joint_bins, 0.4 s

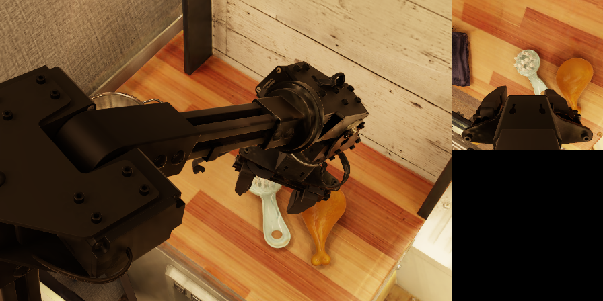R joints -11 12 24 17 62 -42, 282 -15 61, -8 25 -96, 38 -89 -26, 45. Camera 16 -163 611, 43 33 -84, 61 -79 0

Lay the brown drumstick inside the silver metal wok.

112 137 116 118 131 108 211
